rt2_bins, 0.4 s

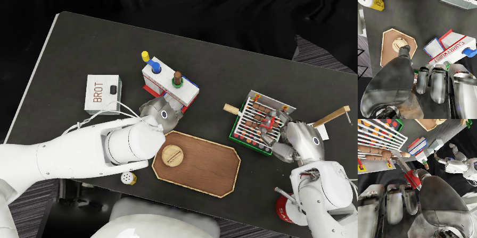R 508 -125 210, 23 68 -69, -97 14 -18, 14, tips -38 -90 196, -36 -112 198, -17 -80 100, 3 -81 93, 21 -87 83. L 432 147 159, 12 26 -96, 94 -34 2, 79, tips -46 60 201, -46 153 200, -12 80 100, 7 81 93, 26 87 83. Camera 251 30 972, 25 9 -96, 33 -95 0

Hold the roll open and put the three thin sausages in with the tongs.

0 128 128 128 128 128 128 255 128 128 128 128 128 128 128 128 128 128 128 128 128 128 128 80 90 71 125 132 131 36 128 128 128 128 128 128 128 128 128 128 128 128 128 128 128
